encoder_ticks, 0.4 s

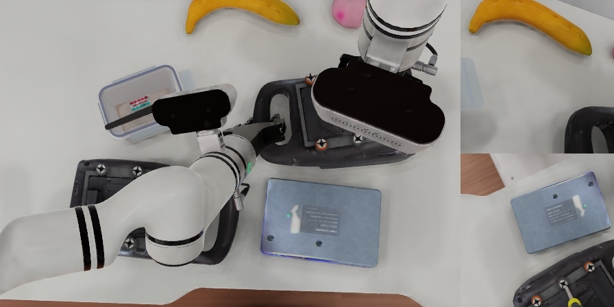R joints 80 89 -126 -67 -101 -98 -280, 365 -108 228, 1 -6 -100, 40 92 -5, 20. L joints -43 -111 153 77 -3 -49 255, 398 15 42, 58 -26 -77, 2 -94 33, 34. Camera 139 9 800, 27 7 -96, 2 -100 -7
2963,3058,611,1289,902,933,-1137,20,1558,782,3790,2927,2009,1494,4947,34

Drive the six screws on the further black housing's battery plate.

2934,3087,667,1286,853,900,-578,0,1558,782,3790,2927,2009,1494,4947,0
